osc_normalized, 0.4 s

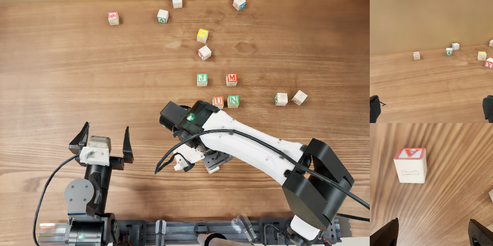R 211 -39 86, 5 -27 -96, 91 41 -6, 61. L 243 232 181, 99 -11 -8, -12 -99 -7, 94. Camera 21 46 902, 31 0 -95, -2 -100 0

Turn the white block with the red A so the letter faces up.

[-0.134, 0.051, -0.032, -0.096, -0.040, 0.056, -0.31, 0.000, 0.000, 0.000, 0.000, 0.000, 0.000, -1.00]
